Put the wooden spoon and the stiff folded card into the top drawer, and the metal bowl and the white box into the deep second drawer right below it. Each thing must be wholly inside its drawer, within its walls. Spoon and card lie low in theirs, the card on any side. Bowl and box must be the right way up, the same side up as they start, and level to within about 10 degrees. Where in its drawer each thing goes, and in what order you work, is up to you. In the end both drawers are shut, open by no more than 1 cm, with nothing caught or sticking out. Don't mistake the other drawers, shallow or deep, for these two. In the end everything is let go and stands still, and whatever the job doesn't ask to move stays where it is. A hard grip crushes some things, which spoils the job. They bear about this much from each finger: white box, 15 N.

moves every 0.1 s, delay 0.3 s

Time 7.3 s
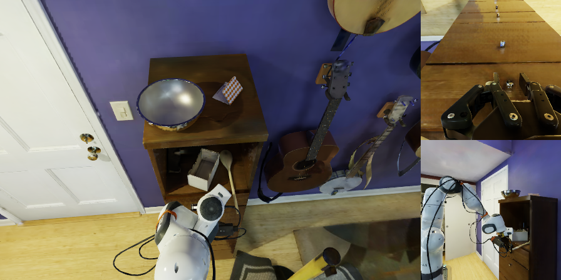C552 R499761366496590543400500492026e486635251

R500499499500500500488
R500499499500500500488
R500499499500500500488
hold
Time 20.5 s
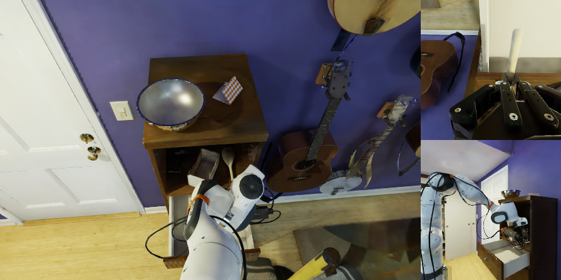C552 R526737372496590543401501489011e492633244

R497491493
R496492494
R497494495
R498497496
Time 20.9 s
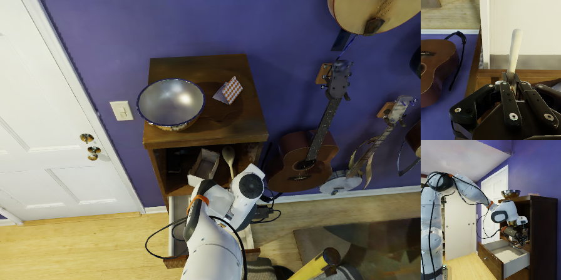C552 R526737372496590543401501489011e492633243

R499500497
R500502498
R500503499
R501502499
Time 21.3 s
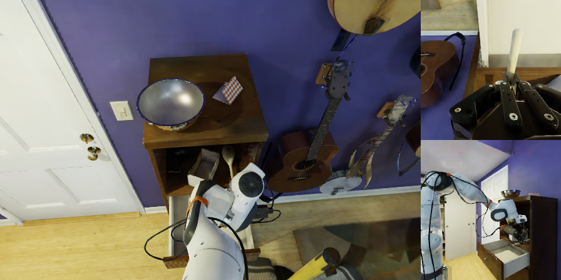C552 R525734371496591542400500490011e493632241

hold
hold
hold
hold
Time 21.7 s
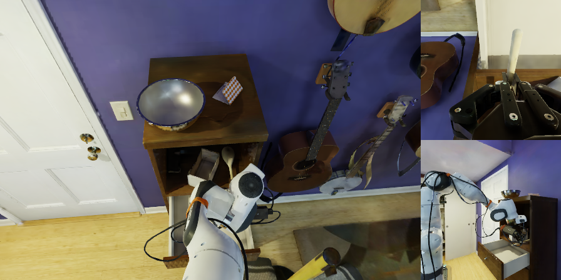C552 R525735370496591542400500490011e493632241

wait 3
R498498487499503500490
R496497472499506500490
R493495458498508501490
R492494462500507501490
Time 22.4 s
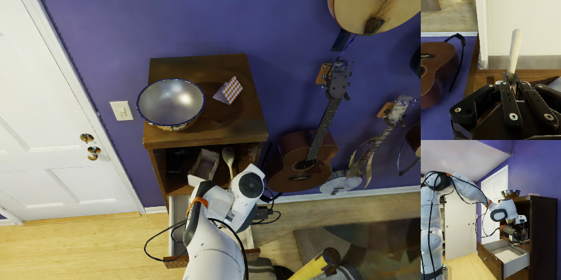C552 R525735370496591542400500491011e493632240

R491493458500507501490
R490493455500508501490
R490494451499509501490
R491496460499508502490
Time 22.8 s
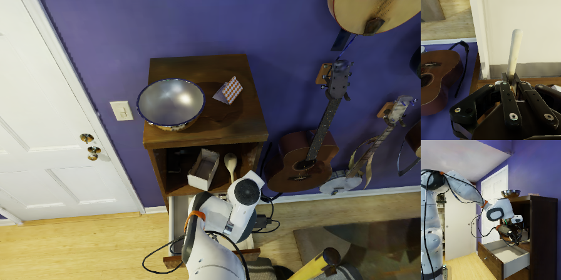C552 R525734361499592539400501497011e493631232

R485496459499511502490
R480496458498515502490
R479497462498515502490
R472498467498519502490
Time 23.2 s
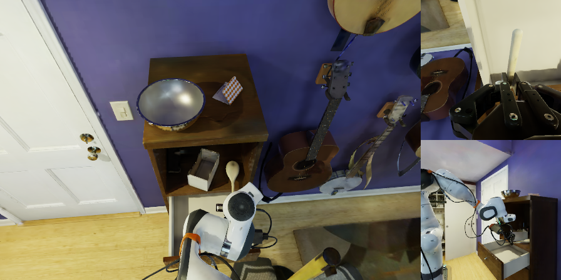C552 R523733350503592539400501505011e492631219

R468498472498523502490
R464500478498526501490
R462500483498527501490
R463501485498528501490
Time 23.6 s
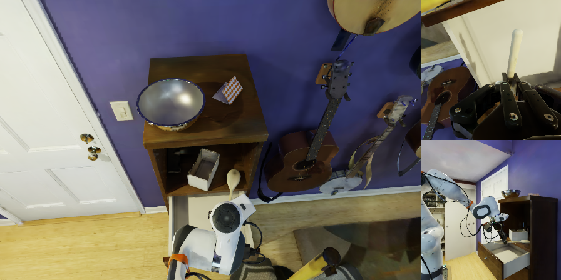C552 R516732341508593537402500521011e487633209

R464501487498528501490
R465501488499529501490
R465501489499529501490
R468512491499526501490
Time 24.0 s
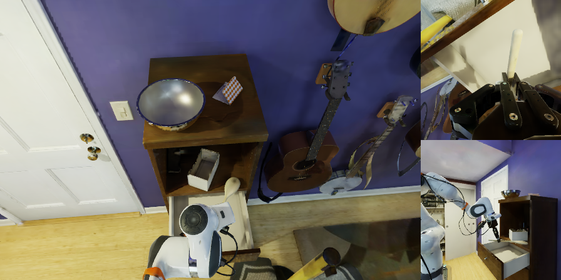C552 R503732336516593532411500546011e480634204

R471522494498523501490
R479522497498518502490
R488532502498511502490
R495540506498506502490
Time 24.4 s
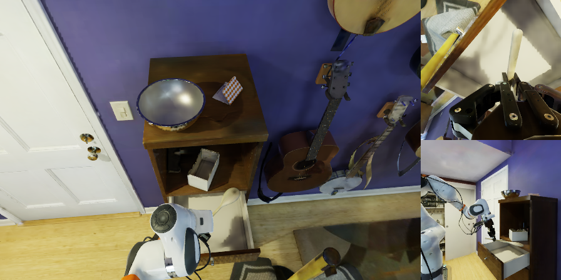C552 R492735333524593527427500568011e474635204

R497547509499503502490
R497549515499502503490
R495546518499501503490
R494539520499501503490
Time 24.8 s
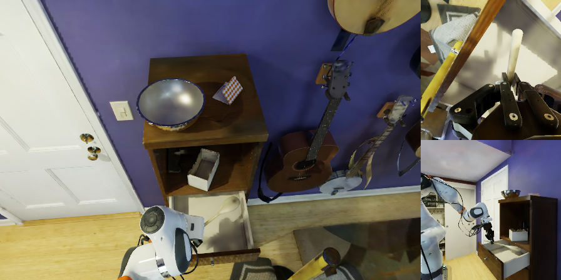C552 R489743331528593523435501576011e472634208

R493528518499501503490
R493522518499501503490
R493517519500501503490
R494516518500501503490
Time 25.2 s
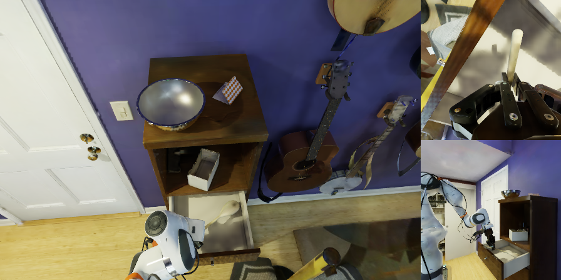C552 R490755334529593523435501576011e473632220

R494515517500501503490
R494514516500501503490
R494513515500501503490
R494512515500500503490
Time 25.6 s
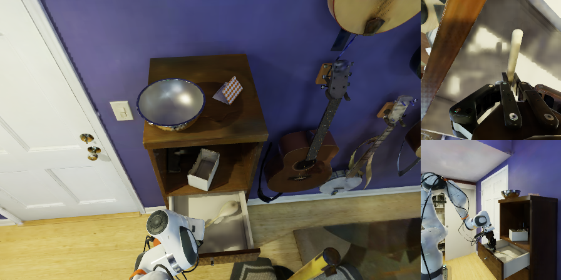C552 R489760336528593522435501576011e475632227

R494512514500500503490
R494510513500501503490
R494507512500501503490
R495505511500501503490
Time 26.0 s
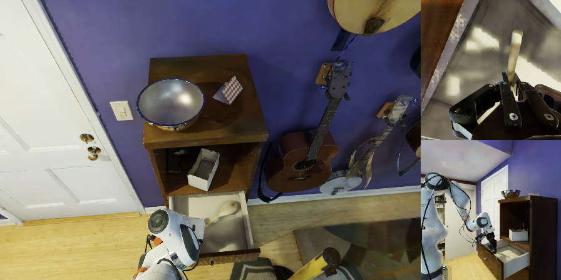C552 R489763338528593522435501576011e477632231

R495503510
R496503509
R495503508
R496503507
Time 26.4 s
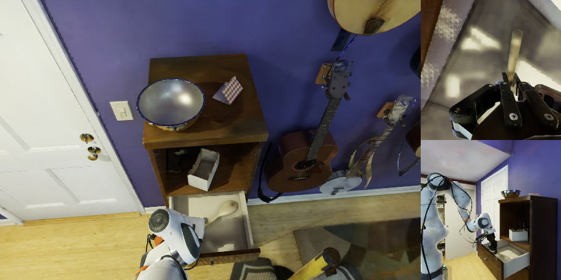C552 R489764339528593522435501576011e478632234

R497502505
R499502503
hold
hold
